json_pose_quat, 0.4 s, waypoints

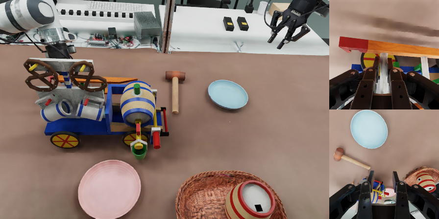R 557 -327 352, -16 30 -94, -87 -49 -1, 36. L 571 443 102, -56 -23 -80, 28 -96 8, 12. Camera -107 182 745, 65 -14 -75, -9 -99 10
{"right": {"position": [0.557, -0.327, 0.352], "rotation": [0.090, -0.852, 0.495, 0.144], "gripper": 0.036}, "left": {"position": [0.571, 0.443, 0.102], "rotation": [0.083, 0.940, 0.121, -0.308], "gripper": 0.012}}

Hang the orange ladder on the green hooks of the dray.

{"left": {"position": [0.543, 0.441, 0.098], "rotation": [0.082, 0.922, 0.129, -0.355], "gripper": 0.000}}
